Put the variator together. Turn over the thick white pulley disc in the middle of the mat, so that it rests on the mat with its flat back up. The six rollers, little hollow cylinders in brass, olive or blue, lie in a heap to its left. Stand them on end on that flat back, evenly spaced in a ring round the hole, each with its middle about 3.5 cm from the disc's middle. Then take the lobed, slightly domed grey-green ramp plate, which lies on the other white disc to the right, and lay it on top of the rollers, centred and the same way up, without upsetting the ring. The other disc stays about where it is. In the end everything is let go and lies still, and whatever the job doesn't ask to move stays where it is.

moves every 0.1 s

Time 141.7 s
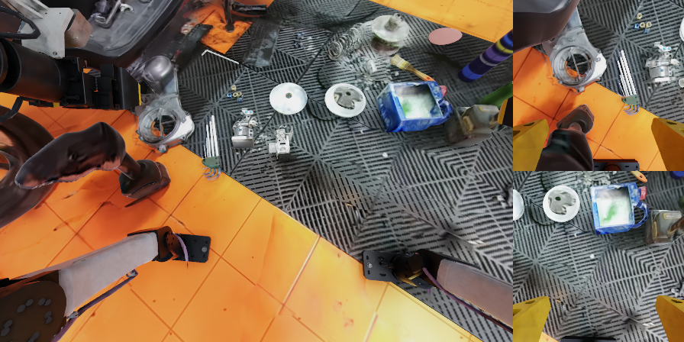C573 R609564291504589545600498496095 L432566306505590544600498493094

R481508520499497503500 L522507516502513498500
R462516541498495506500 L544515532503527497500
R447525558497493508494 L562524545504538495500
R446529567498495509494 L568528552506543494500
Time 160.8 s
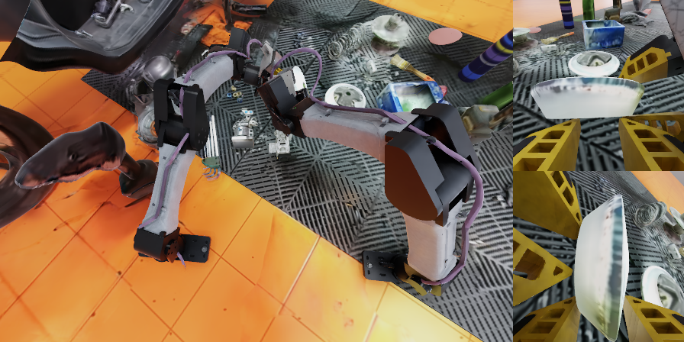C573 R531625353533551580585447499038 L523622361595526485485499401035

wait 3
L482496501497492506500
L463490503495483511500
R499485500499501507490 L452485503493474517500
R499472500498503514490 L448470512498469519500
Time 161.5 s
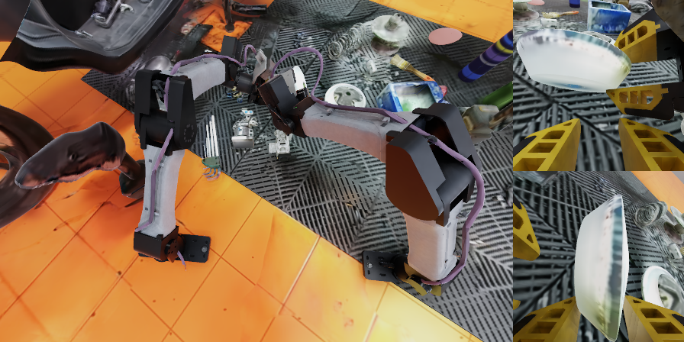C573 R531624353532552579586449499037 L514625356593537494499486401035

R497466500496504523490 L453468516501466520500
R494462500496506529490 L458477514499465521500
R491465501496508536490 L460489510496464522500
R490467502496510541490 L460495509494463523500
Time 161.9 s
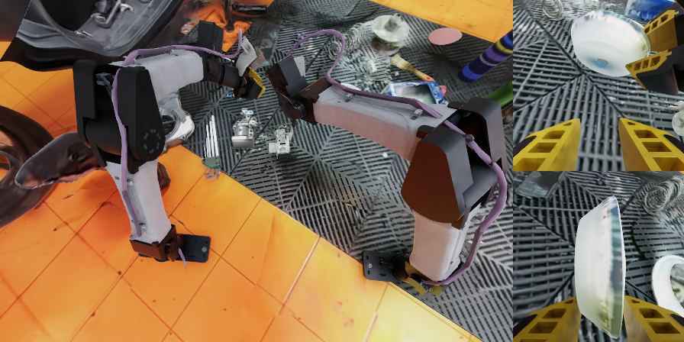C573 R531620353519566573597475496036 L502618357581556520532487406035

R489470503496512545490 L457495507493462523500
R488472503496512548490 L457493505493462524500
R485475503496512550490 L455492502493462523495
R483477503496511550490 L452494499492463523495
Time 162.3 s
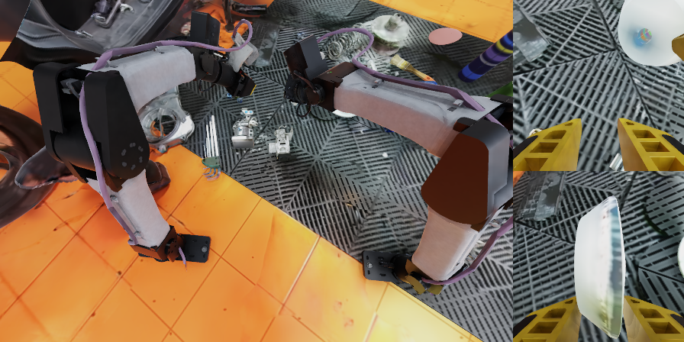C573 R531618354498575566596519482036 L491616359556573538563492423032

R482479503496511551490 L449498496492469519500
R480481505497510552490 L447501494493474516500
R479482506497510551490 L449502494496482511500
R478482507498509550490 L452501493498488507500
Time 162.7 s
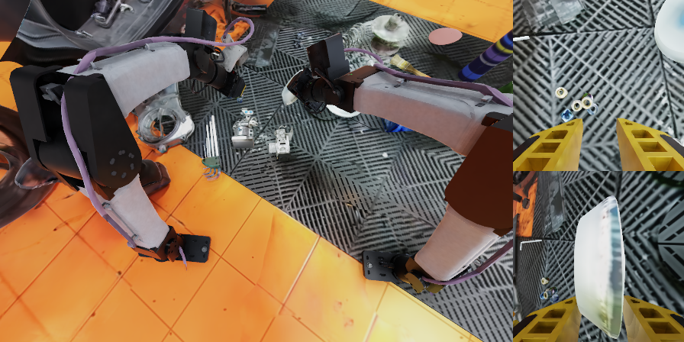C573 R530619353473573562573558464036 L480618357537583542578497438030

R477483507499508548490 L463498496500492504500
R478483507500507545490 L478494498501495503500
R480490507502504535490 L489492499502498503500
R482496507503501525490 L495491498502499502500
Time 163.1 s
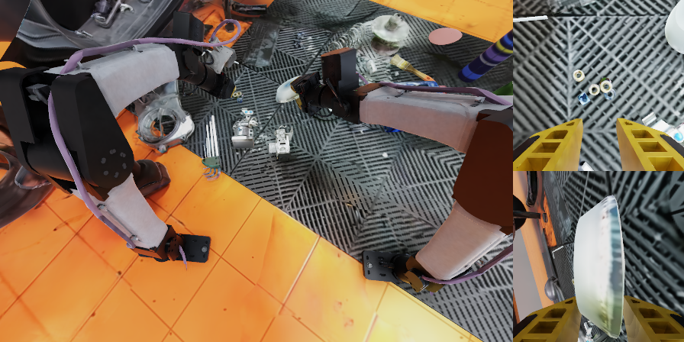C573 R529621354456564563544577453036 L473619357534584543581497442030

R484500507505499515490 L495491498503499502500
R486504508506498509490 L495491499503499502500
R488503509507498505490 L496492499503499502500
R491502509506498503490 L497495501
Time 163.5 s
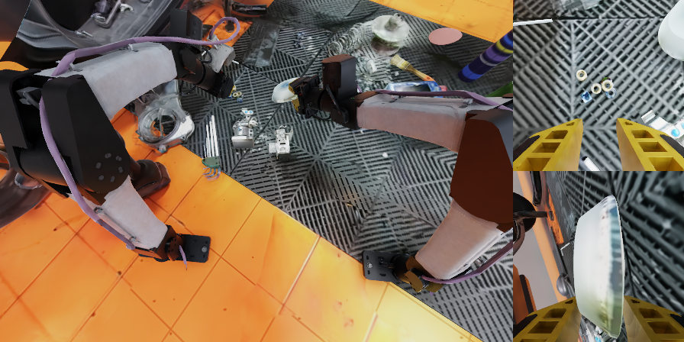C573 R527622354449558564534582453036 L472617357532583545582499443030

R492501508506498501490 L498499500
R493501507505498501490
R492501507505498500490
R493501507505498500490
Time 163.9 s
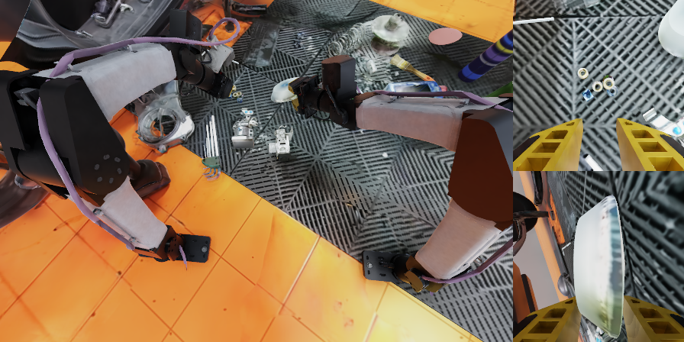C573 R526622354449556565533583454036 L472617356531584545582500443030

R494500506505498500490
R496499504504499499490
R497499503
R497498501
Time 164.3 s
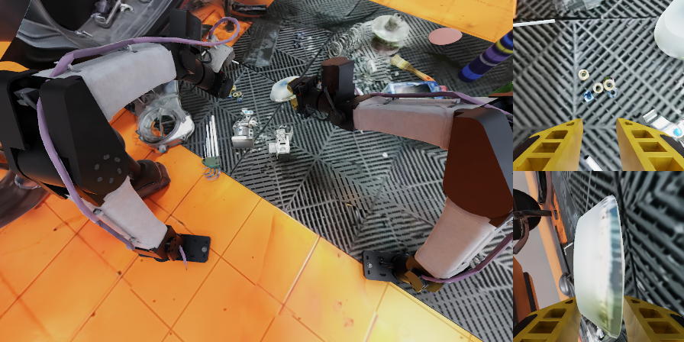C573 R525623355448554566533584457036 L472617357531583545582500443030

R498498501
R498498501
R498498501
R499497501
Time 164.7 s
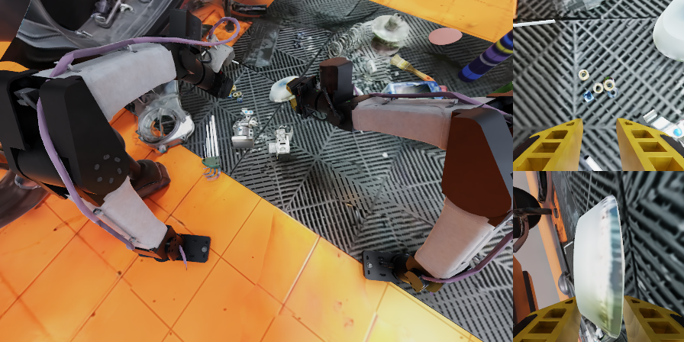C573 R525623355448554566534584458036 L472617357531583546582500443030

R500498501
R501498501
R502498501
R502498501
R502498501
R501498501500500500517 L504501503501486499500
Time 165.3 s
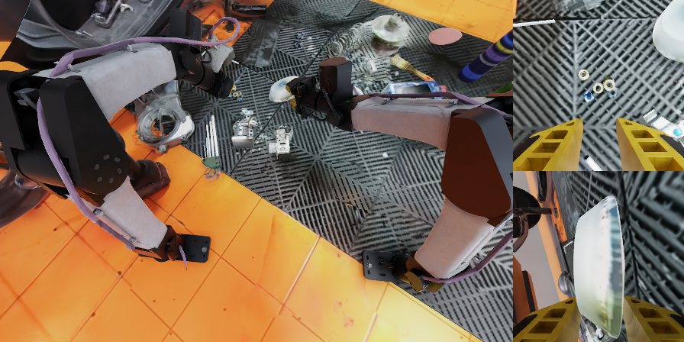C573 R524623355448554566534584458036 L472617357531583546582500443030

R501498501500500501517 L508501506503472499500
R501499500500500500513 L511500508504459499504
R502503498 L510495512507452499500
R506504494 L504494516508449498505
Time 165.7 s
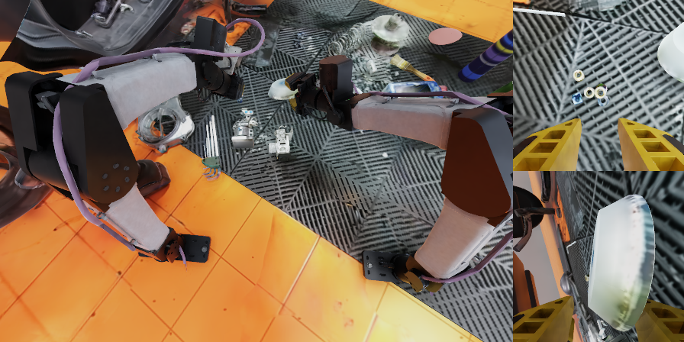C573 R524621356447553566534585459051 L479618356516583554595502470034

R510504489 L498497518508447498500
R513504484 L497507520508450499500
R514502479 L498520519506453500500
R517493479 L496536510502465501500
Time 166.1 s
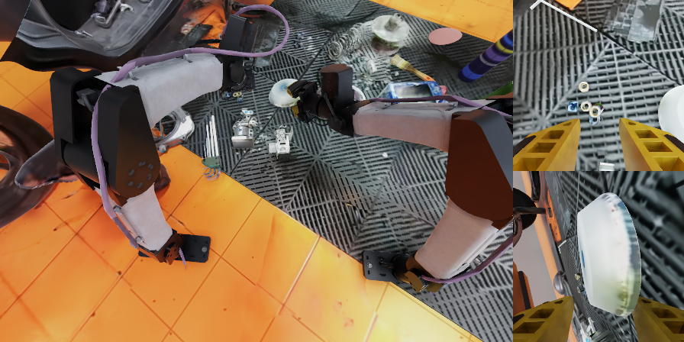C573 R527626352448556565535583456051 L483617361494577563599500511035

R518487479 L493544505499476502500
R522474478504496497500 L489532503499484502500
R526469475504492491500 L490519504500489502500
R532468475503487481500 L492510504501493502500
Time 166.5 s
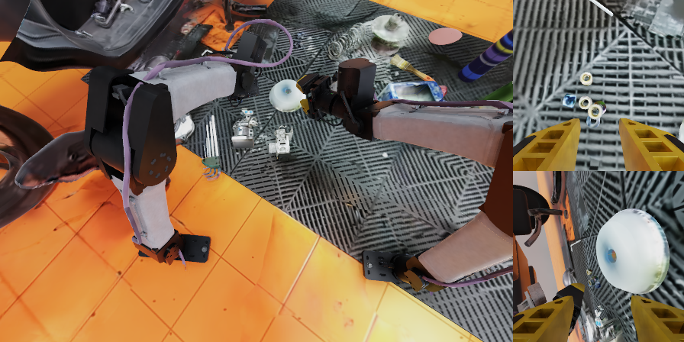C573 R533613349448550569538586466051 L482625361485578561597500523035

R538472475502483474500 L493508504501494502500
R544485481501480467513 L494508504501495502500
R548491489500477463513 L494509503500496503500
R550497493500475460517 L495509503500497502500
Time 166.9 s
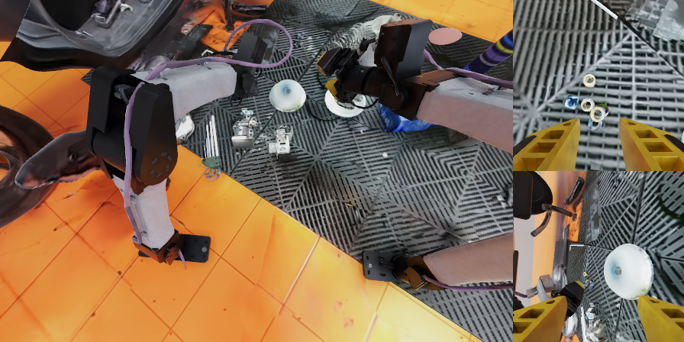C573 R544599350452554569560577481063 L482625362483577561597500526035

R550500493499474459511 L497507502
R548503491499473459516 L498502502
R547507491497473459511 L499497503
R547514492496473460515 L500497503
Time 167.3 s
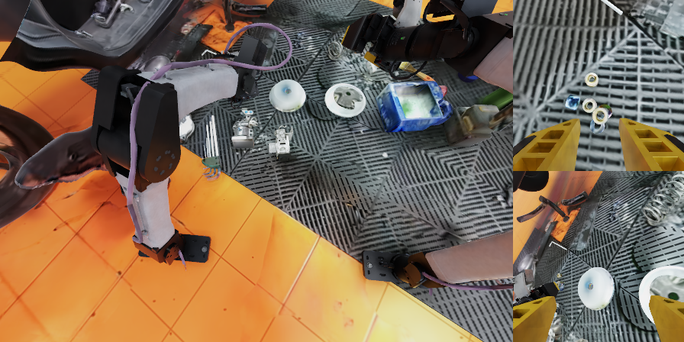C573 R562584356463561570589545508086 L481627362481577561596502528035

R548520494494474460510 L500498501
R541535493490480470506
R534544493488486480500
R519547488486491489500
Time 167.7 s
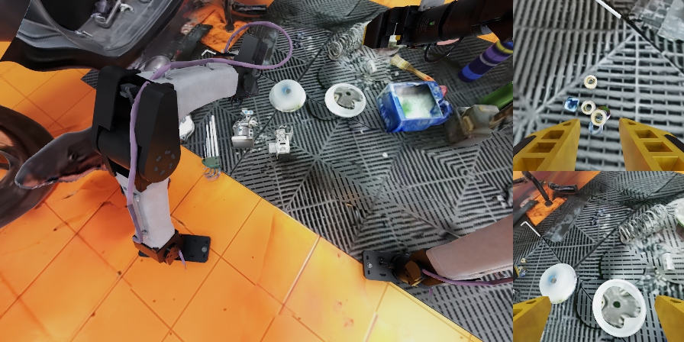C573 R575583360471568567596517524093 L481627362481577561596501528035

R508542486486494495500
R500532486487496498500
R498527487488498500500
R497526487489498501500
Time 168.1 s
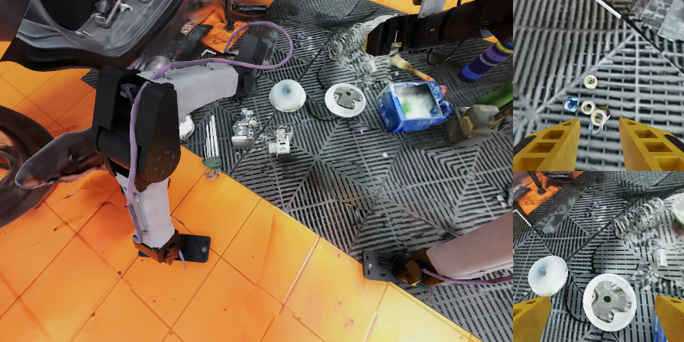C573 R578585359472571565596514526093 L481627362481577561596501528035

R497526488489499501500
R497525489489499501500
R498522490491499502500
R498515492494499502500
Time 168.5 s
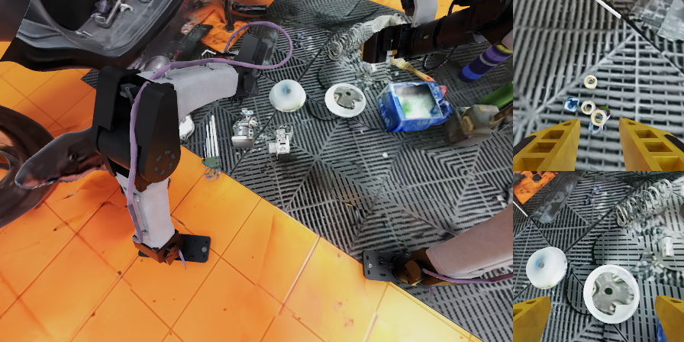C573 R577591357471575559595516526093 L481627362481577561596501528035

R498506495497500501500
R499501497
hold
R500498500
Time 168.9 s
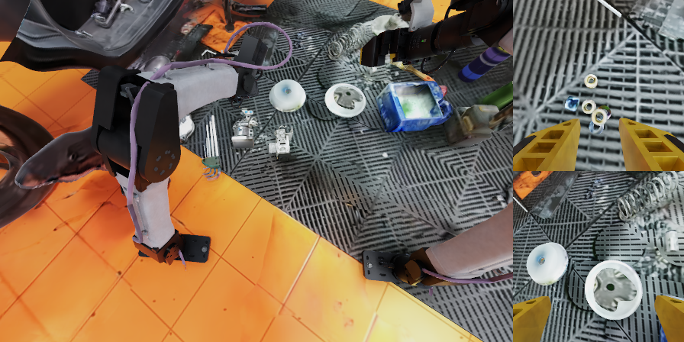C573 R577592356471577557595517526093 L481627362481577561596501528035

R500498500
R500498500
R500497501
R500497501
R500496501
R500496501
R500496501
R500496501 L499509503
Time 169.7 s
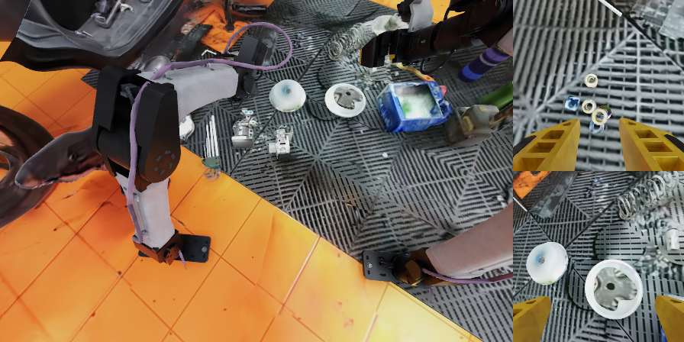C573 R577593356471577557595518525093 L481627362481577561596502528035

R500496501 L498518505
R500497501 L498521506
R500497501 L498523506
R500497501 L499519504
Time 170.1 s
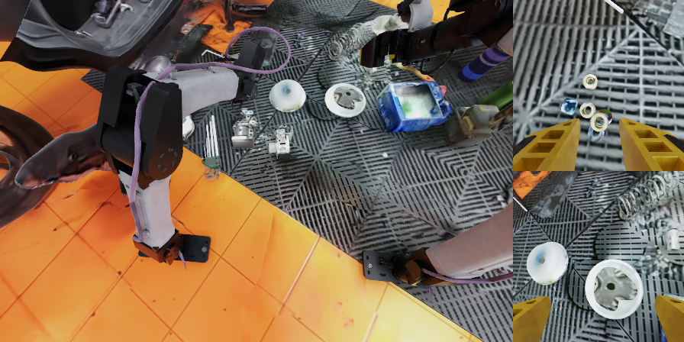C573 R577593356471577557595518525093 L481630363481577561596501528035

R501497501 L500513502
R501497501 L501509501
R501497501 L501509501
R501497501 L501509500
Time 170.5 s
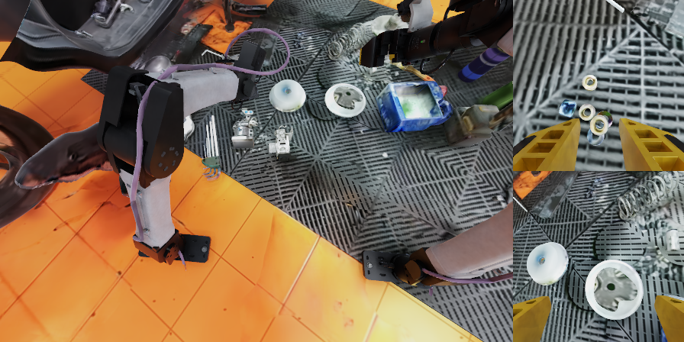C573 R577593356471577557595517526093 L481631364482576562596500528035

R501497501 L500509500
R501497500 L500508500
R500497500 L500506500
R500497500 L500503500
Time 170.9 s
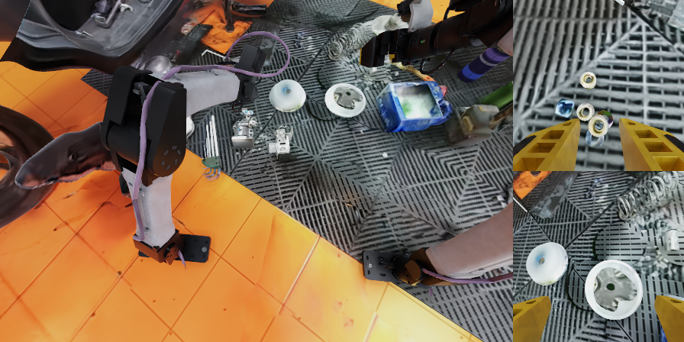C573 R577593356471577557595517525093 L481633364482577561596501527035

R500498500
R500498500
R500498500
hold
R500498500
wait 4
L500499500500500500476
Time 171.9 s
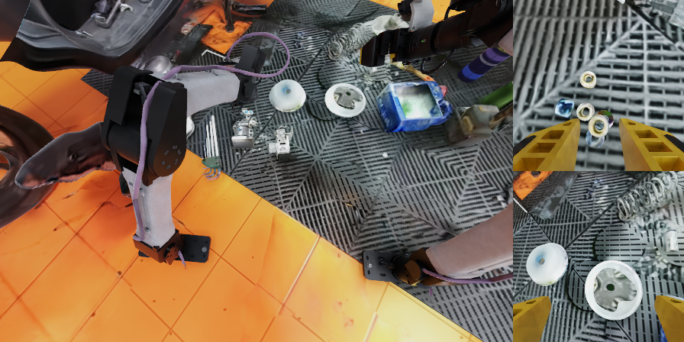C573 R577592356471576558595517525093 L481634363482577561596501527030

L500499500500500500476
L500499500500500500486
L500499500500500500495
L500499500500500500495
L500499500500500500495
L501482501500500500505
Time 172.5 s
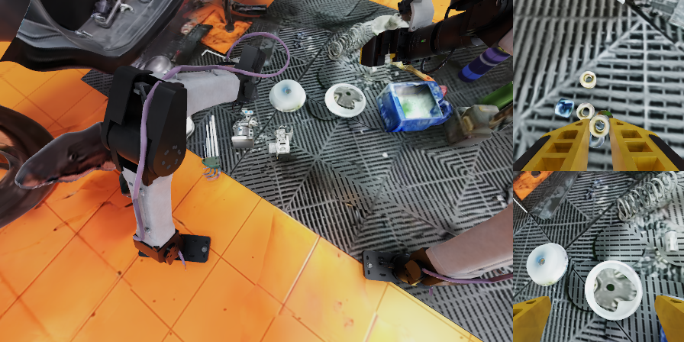C573 R577592356471576558595517525093 L481634363482577561596501527017

L503464501
L513450503500506500500
L523441503501511500500
L541449503501525500500
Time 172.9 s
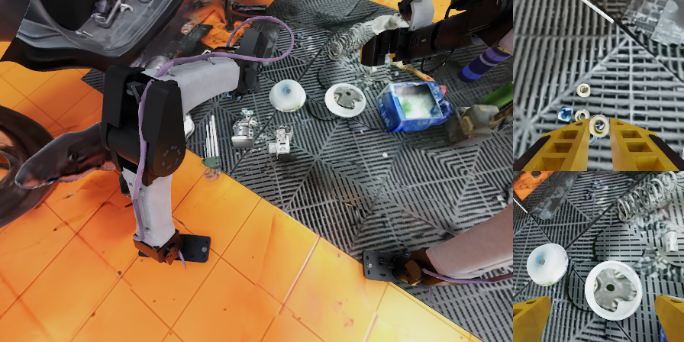C573 R577592356471576558595517525093 L484625366484578561597502523017

L558458502501537500500
L572468501501546499500
L578472502501550499500
L579477504501550499500
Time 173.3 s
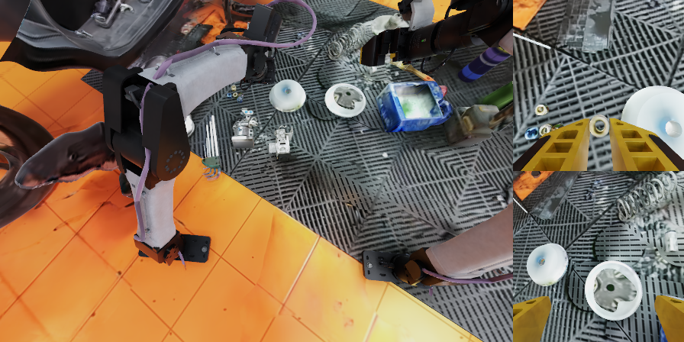C573 R577592356471576558595517525093 L503614369511577563598500482017

L578487504500550501500
L569506499498540502500
L561519494496529503500
L543526490496518503500
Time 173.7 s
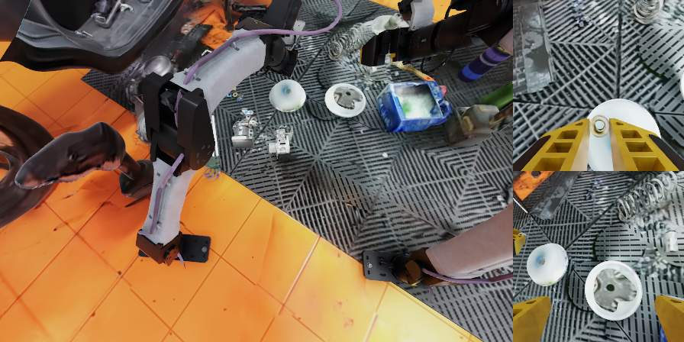C573 R577592356471576558595517525093 L523614373532576557586501449017

L528526490496511502500
L514522491497506501500
L507516496499503499500
L505516498
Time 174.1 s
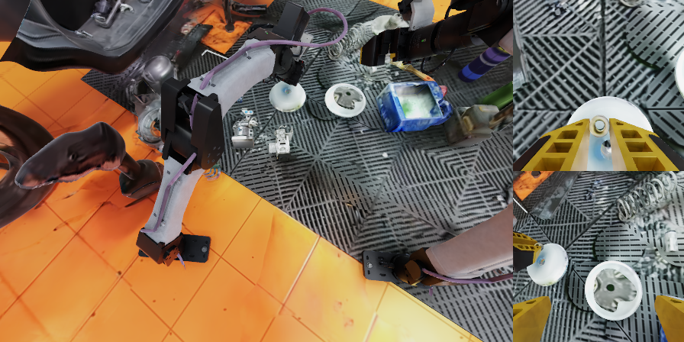C573 R577592356471576558595517525093 L527621370533578552583501445017

L505519499
L506510500
L507503502502502498500
L506501502502502498500
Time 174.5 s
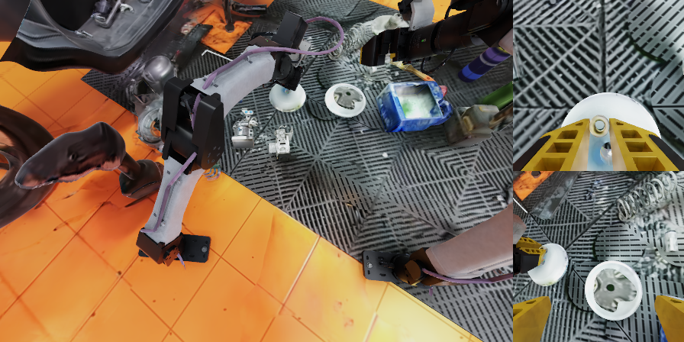C573 R577592356471576558595517525093 L527624370533579552583501444017

L506501501
L506501501
L505502500
L504503499
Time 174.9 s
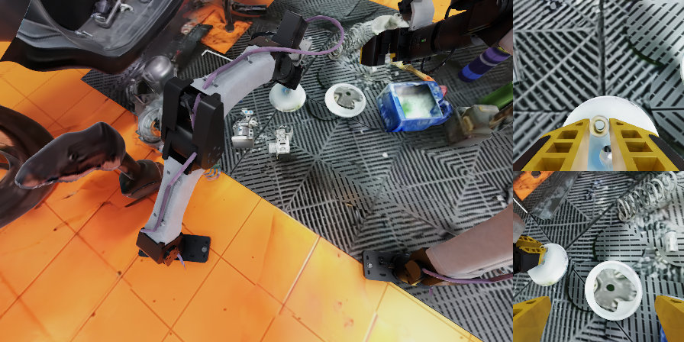C573 R577592356471576558595517525093 L527623370534578553583501444017

L503504498
L503502498
L503499499
L502499499
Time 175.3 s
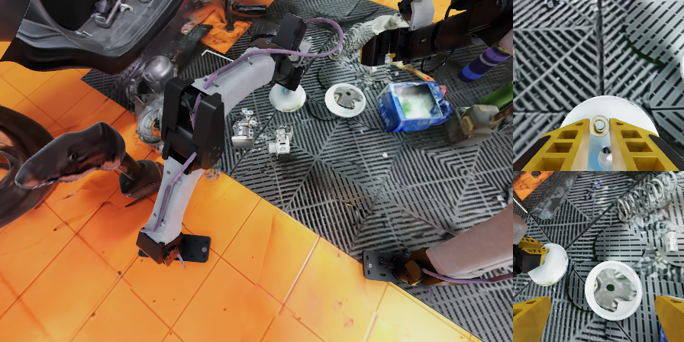C573 R577592356471576558595517525093 L528624370535578552582501443017

hold
hold
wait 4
L503500499
L506500498
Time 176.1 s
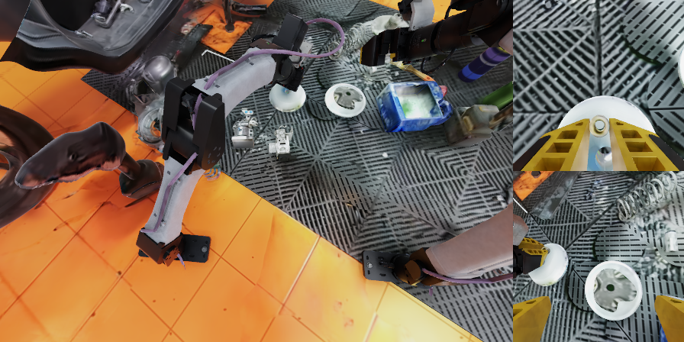C573 R577592356471576558595517525093 L528624370536578552582501443017

L506500498
L504500499
L501499501
L498497503
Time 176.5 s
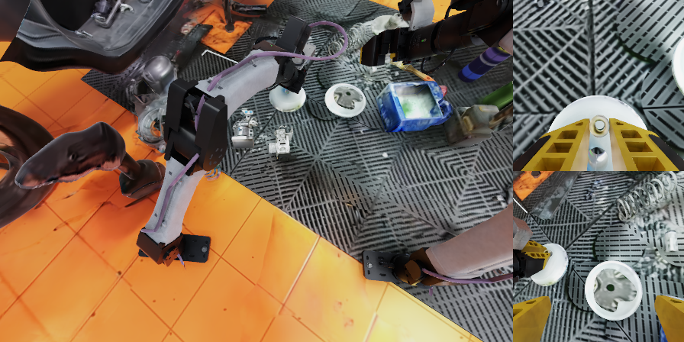C573 R577592356471576558595517525093 L530625368536578551581501442017

L498497504
L498497504
L498497504
L497498502
L497500501
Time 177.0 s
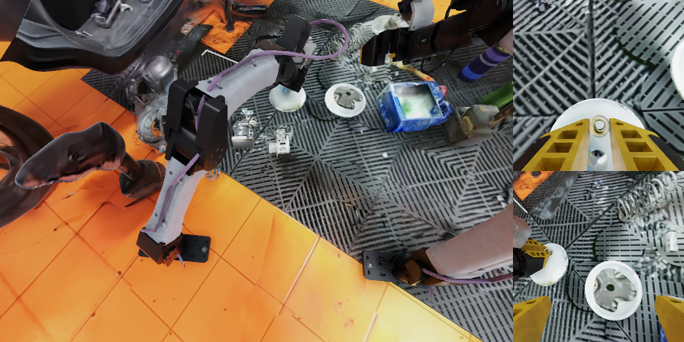C573 R577592356471576558595517525093 L531624369537577552581501442017

L498501500
hold
hold
hold
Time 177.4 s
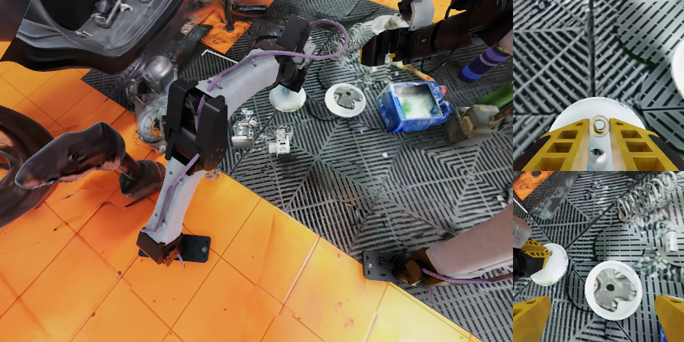C573 R577592356471576558595517525093 L530625369536578552582500442017

hold
L498503501
L497508502
L498508502
L499507501
L498508501500500500514
L498507501500500500511
L498506501500500500507
